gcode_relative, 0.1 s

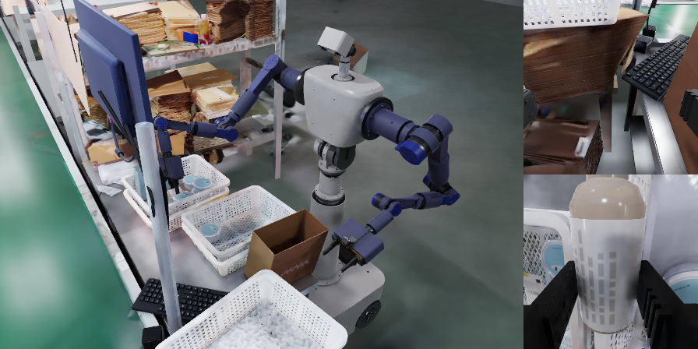R 653 -246 219, 6 35 -93, 12 -93 -34, 30. L 374 421 227, 94 -2 -35, -2 -100 0, 82. Camera 1080 1033 1188, -46 -68 -56, -83 56 0

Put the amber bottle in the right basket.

T1 G91 G1 X6.5 Y-10.3 Z-20.2 A0.0 B-0.3 C-0.4 S0.0
